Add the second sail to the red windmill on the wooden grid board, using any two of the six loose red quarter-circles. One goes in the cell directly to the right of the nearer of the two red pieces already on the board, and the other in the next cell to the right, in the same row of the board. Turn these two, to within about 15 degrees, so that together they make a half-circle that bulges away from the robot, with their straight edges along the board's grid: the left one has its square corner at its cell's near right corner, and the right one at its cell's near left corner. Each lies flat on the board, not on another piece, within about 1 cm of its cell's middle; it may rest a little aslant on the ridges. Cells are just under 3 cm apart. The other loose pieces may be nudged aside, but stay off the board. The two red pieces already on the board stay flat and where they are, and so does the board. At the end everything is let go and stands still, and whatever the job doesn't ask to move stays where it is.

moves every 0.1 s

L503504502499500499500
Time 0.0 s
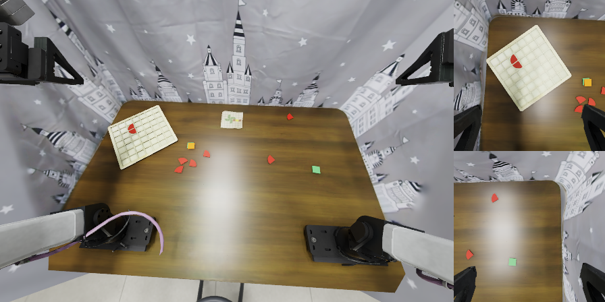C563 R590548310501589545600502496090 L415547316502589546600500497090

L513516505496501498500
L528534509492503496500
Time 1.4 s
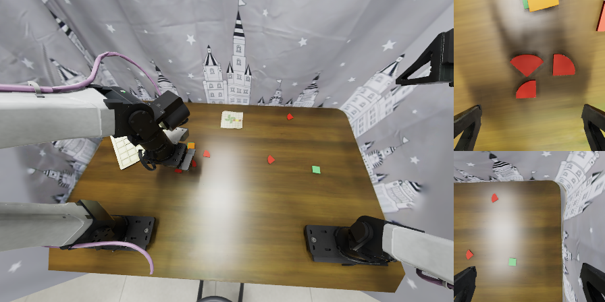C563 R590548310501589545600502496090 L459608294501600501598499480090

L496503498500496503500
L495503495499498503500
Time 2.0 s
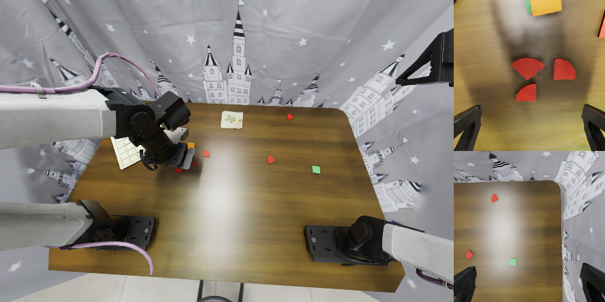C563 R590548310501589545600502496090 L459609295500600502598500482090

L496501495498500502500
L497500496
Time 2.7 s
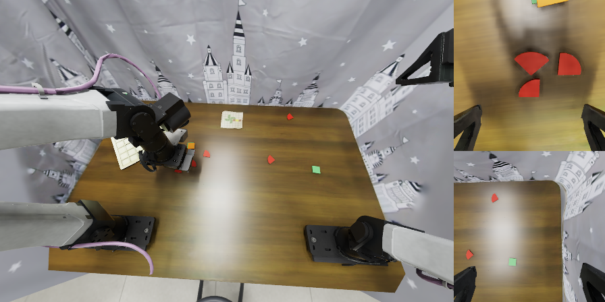C563 R590548310501589545600502496090 L458609294498600501598502482090

L499507499500500500460
L498514498500500500460
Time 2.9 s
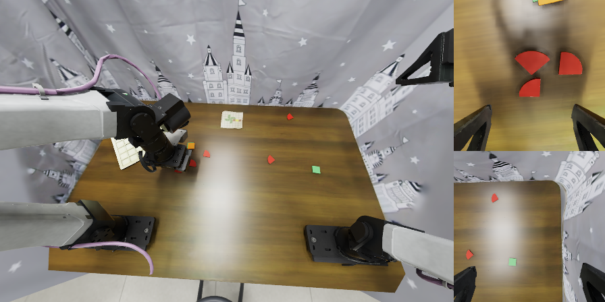C563 R590548310501589545600502496090 L458610293498600500598502482061

L499513499500500500472
L502513502501500499493
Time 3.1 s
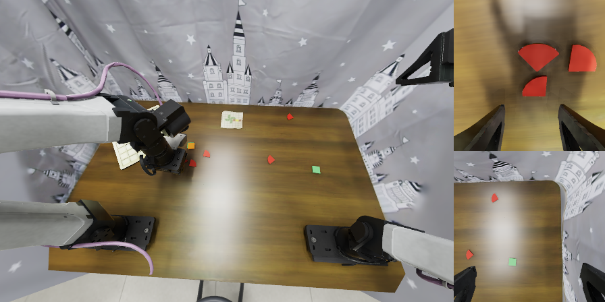C563 R590548310501589545600502496090 L456612291496600498598503482046

L504511505503500498500
L504511505503500498500
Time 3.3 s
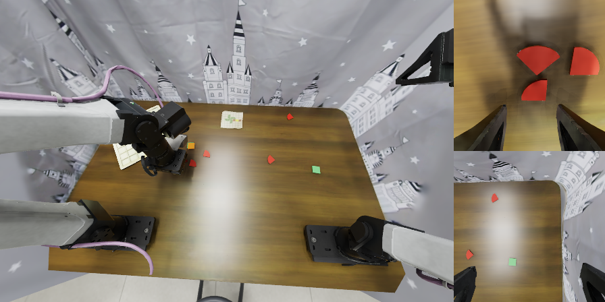C563 R590548310501589545600502496090 L456614291496600498598503482044

L503511504503500498500
L504509505503500498500
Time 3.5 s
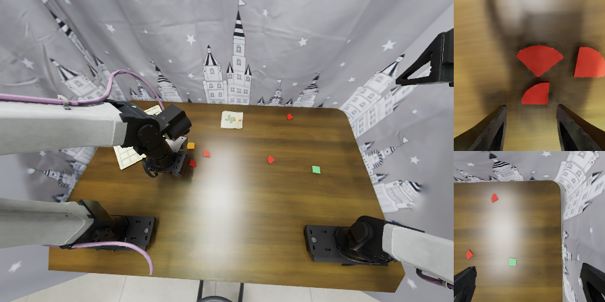C563 R590548310501589545600502496090 L456616291497600499598503482044

L504509505503500498500
L504507506502500498500
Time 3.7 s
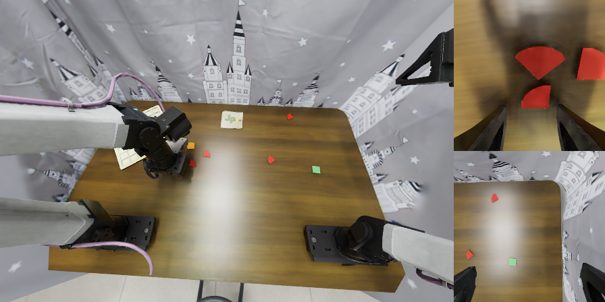C563 R590548310501589545600502496090 L456617291497600499598503482044

L504507506502500498500
L504507505502500498500
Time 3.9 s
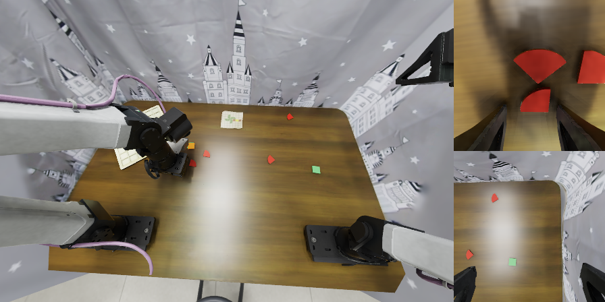C563 R590548310501589545600502496090 L456618291497600499598503482044

L503505505
L503505504
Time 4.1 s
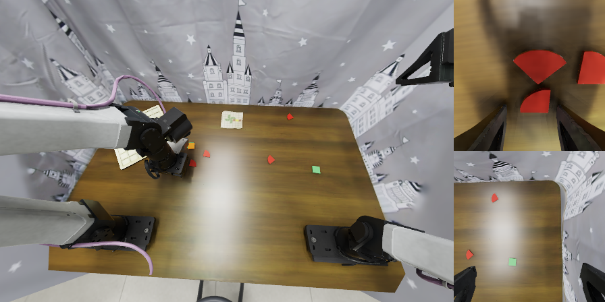C563 R590548310501589545600502496090 L456618291497600499598503482044

L503504504
L503504504
L503505504
L503505504
L503504504
L503504504
L503503504502500498472
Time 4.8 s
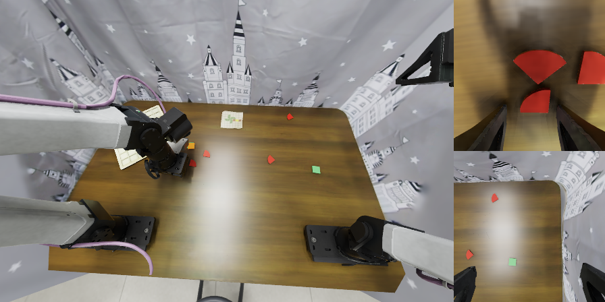C563 R590548310501589545600502496090 L457618291497600499598503482038

L503501504502500498472
L501501504502500499485
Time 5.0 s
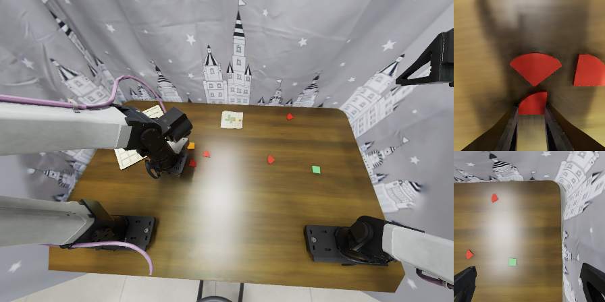C563 R590548310501589545600502496090 L457618291498600500598502482023

L500501503501500500493
L500490503501500500493
L500480503501500500493
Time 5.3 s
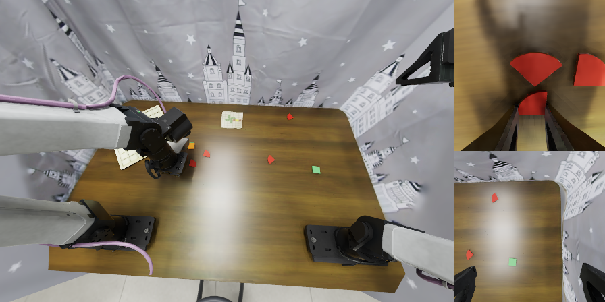C563 R590548310501589545600502496090 L457618291497600499598502482023

L495475508501496500490
L493471515503492498490
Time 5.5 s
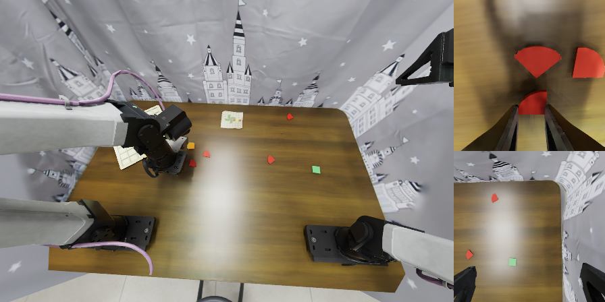C563 R590548310501589545600502496090 L457614292497600499598503482023

L485476521503489498504
L477481525502487499500
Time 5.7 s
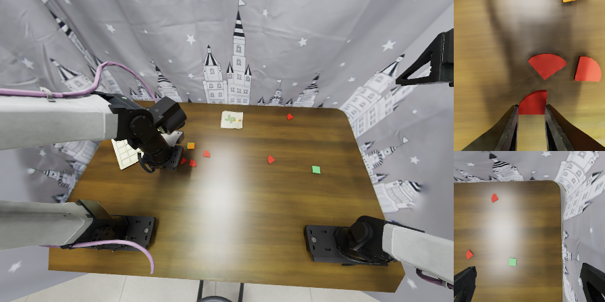C563 R590548310501589545600502496090 L454612294498600499599502489023

L474485528501487499490
L474486530502489499490
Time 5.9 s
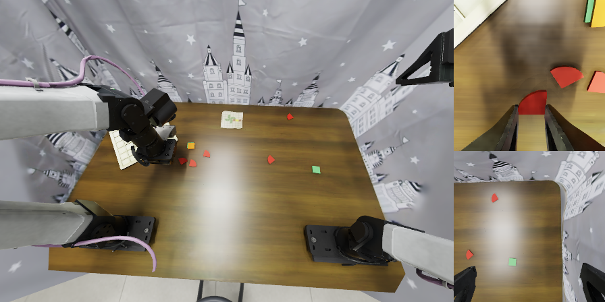C563 R590548310501589545600502496090 L449610299498600499600502498023

L474489531502490499504
L474492530501490500500
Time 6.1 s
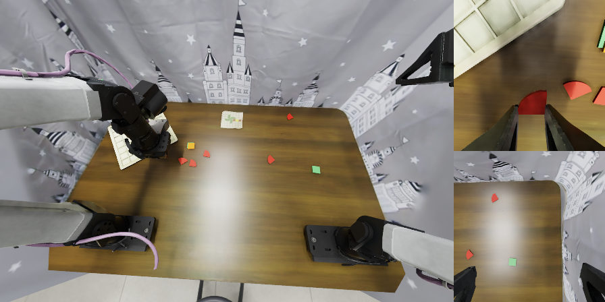C563 R590548310501589545600502496090 L445608303498600500600502505023

L473494531501490500490
L473494531501490500490
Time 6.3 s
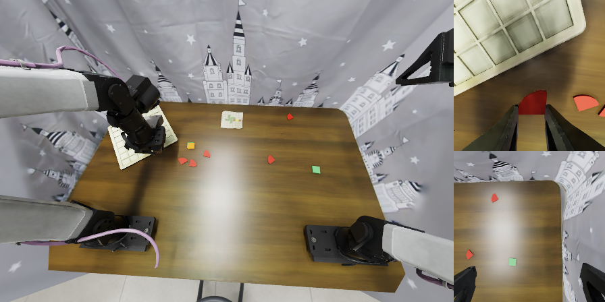C563 R590548310501589545600502496090 L441608307498600499599502512023

L473495532501490500504
L473495532501490500500
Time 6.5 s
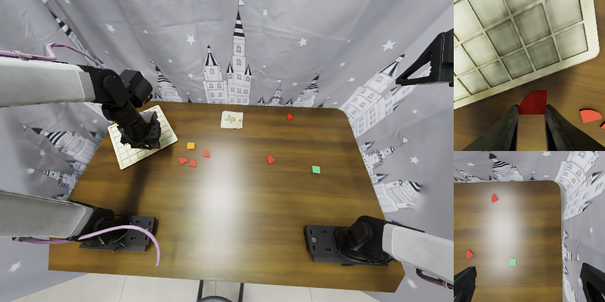C563 R590548310501589545600502496090 L436608312498600498598502518023

L472497532502490499490
L471497531502490499490
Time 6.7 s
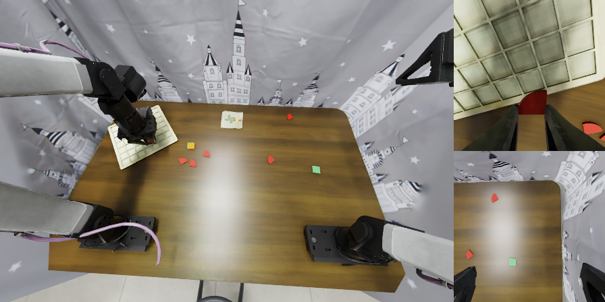C563 R590548310501589545600502496090 L432608316498600498597503525023

L471498531502489500504
L472499532502489500500
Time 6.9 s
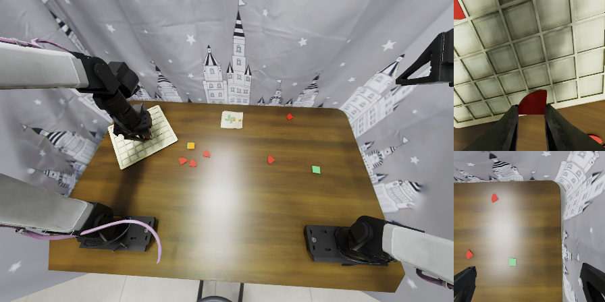C563 R590548310501589545600502496090 L427608321498600498595503531023

L472500532502489500490
L473501529502489500490
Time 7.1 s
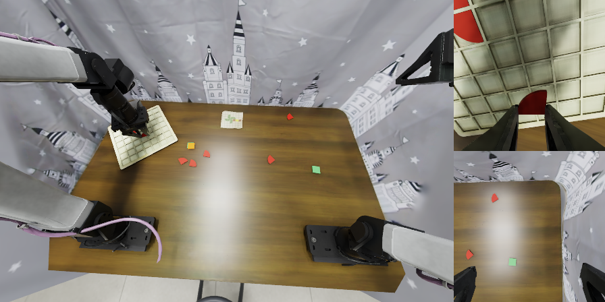C563 R590548310501589545600502496090 L423609325498600498593502536023

L479500522502492500504
L482501519501493500500
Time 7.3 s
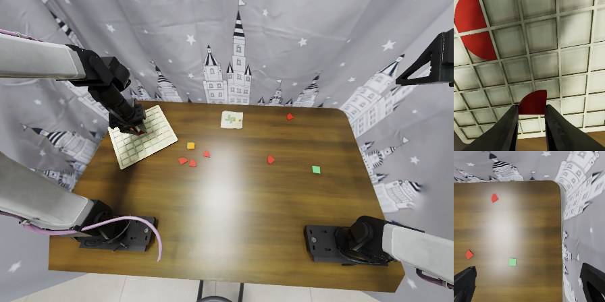C563 R590548310501589545600502496090 L420610328498600498592503539023

L484501518501493500490
L484502518502493500490
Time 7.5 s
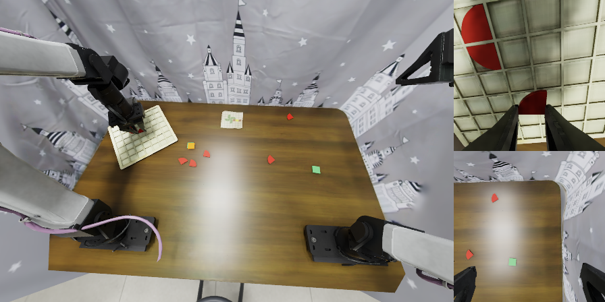C563 R590548310501589545600502496090 L418611330498600498591503542023

L485502516502493500504
L488501513502494500500
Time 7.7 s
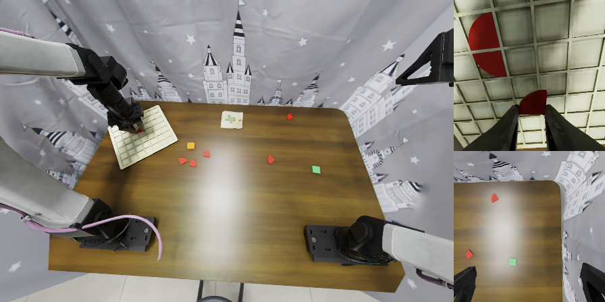C563 R590548310501589545600502496090 L417611331498600497590503544023

L489501514503494500490
L490502512503493500490
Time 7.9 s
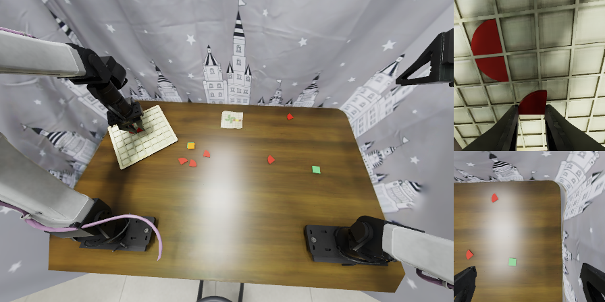C563 R590548310501589545600502496090 L416612332498600497589503546023

L490504513503493500504
L490504515503492500500
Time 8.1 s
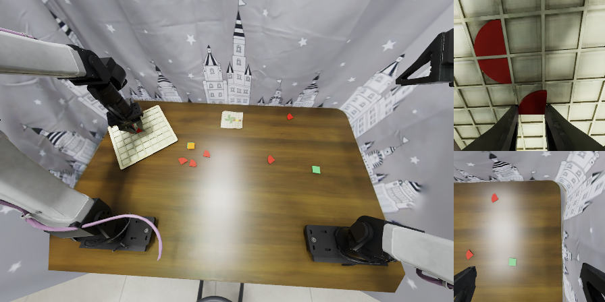C563 R590548310501589545600502496090 L415613332498600496588504548023

L490504516504493500490
L492501514504494500490
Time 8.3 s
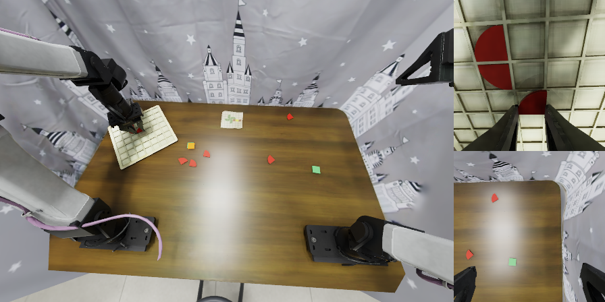C563 R590548310501589545600502496090 L415614332498600496586504550023

L493499512504496500504
L494498512504497500500
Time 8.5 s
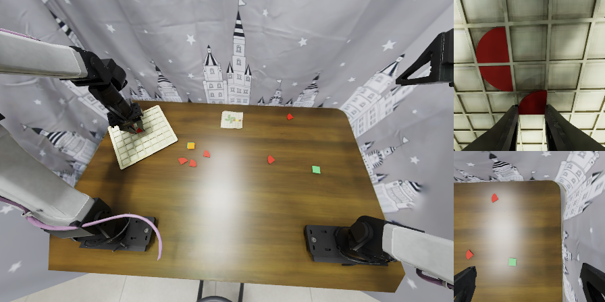C563 R590548310501589545600502496090 L415614333498600496586504551023

L494498511504497500490
L494498511504497500490
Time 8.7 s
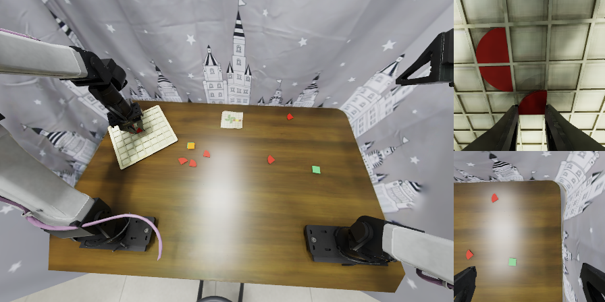C563 R590548310501589545600502496090 L414614333498600496586504551023

L494498511504497500504
L495499510503498500500
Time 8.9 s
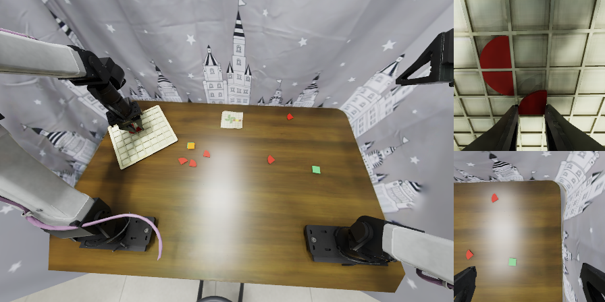C563 R590548310501589545600502496090 L413614334498600498585503553023

L498499507502499500490
L500500503
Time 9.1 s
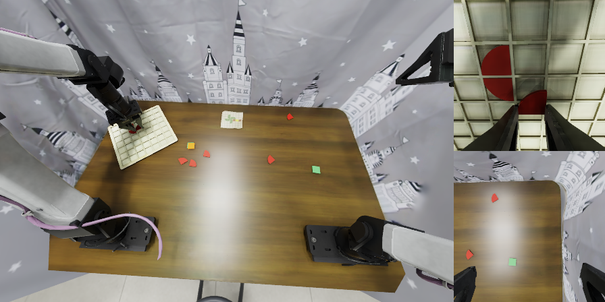C563 R590548310501589545600502496090 L413614335498600499585502553023

L501500500500500499504
hold
